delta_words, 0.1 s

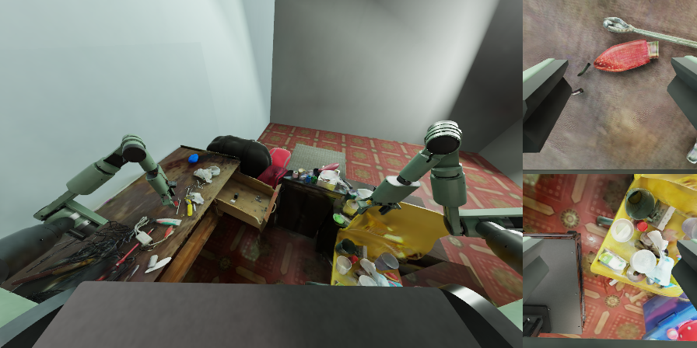R 445 525 327, -1 100 3, 100 1 -1, 75. L -445 597 443, 0 100 0, 39 0 -92, 60. Base. Camera 630, 0 69 73, 100 0 0

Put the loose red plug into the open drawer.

R right 0 L down 3 open 2 B500500500
